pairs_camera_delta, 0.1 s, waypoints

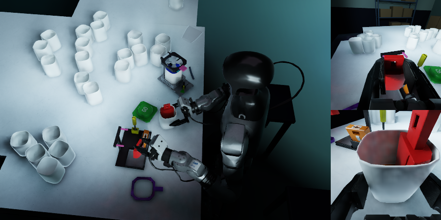R 18 33 1250, -92 38 11, -26 -80 54, 72. L -97 124 1028, -89 -32 32, 44 -76 48, 28. Camera 1090, 0 -56 -83

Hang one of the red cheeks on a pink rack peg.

R: position x=-1 y=+0 z=+0 rotation rx=-0.1 ry=+0.5 rz=-0.1 grip=-13 | L: position x=-40 y=+17 z=+49 rotation rx=-2.4 ry=-5.1 rz=-14.5 grip=-12
